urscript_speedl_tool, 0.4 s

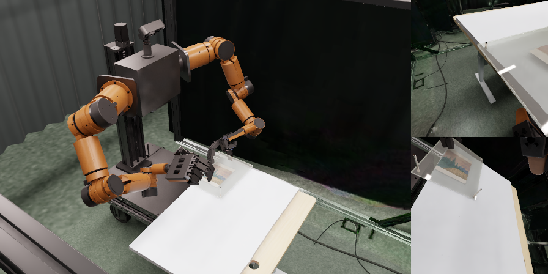R 17 1096 1322, 71 64 29, -45 10 89, 34, tips -94 -77 145, -94 -112 149, -68 -127 146, -37 -90 42, -19 -109 34. L 125 1335 1714, 20 87 -45, -39 -35 -85, 131, tips -96 51 165, -164 190 131, -140 215 130, -37 91 42, -19 109 35. Camera 1351, 0 56 83, 100 0 0

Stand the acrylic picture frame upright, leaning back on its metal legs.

speedl(in_tool([0.000, 0.000, 0.000, 0.00, 0.00, 0.00]), a=5) # right
rq_move(199) # right
set_thumb([0.000, 0.000, 0.000]) # right
set_index([0.000, 0.000, 0.000]) # right
set_middle([0.000, 0.000, 0.000]) # right
set_ring([0.000, 0.000, 0.000]) # right
set_little([0.000, 0.000, 0.000]) # right
speedl(in_tool([0.048, 0.057, -0.115, -0.05, -0.08, 0.05]), a=5) # left
rq_move(48) # left
set_thumb([0.000, 0.003, -0.002]) # left
set_index([0.015, -0.013, 0.014]) # left
set_middle([0.016, -0.015, 0.014]) # left
set_ring([0.000, 0.000, 0.000]) # left
set_little([0.000, 0.000, 0.000]) # left
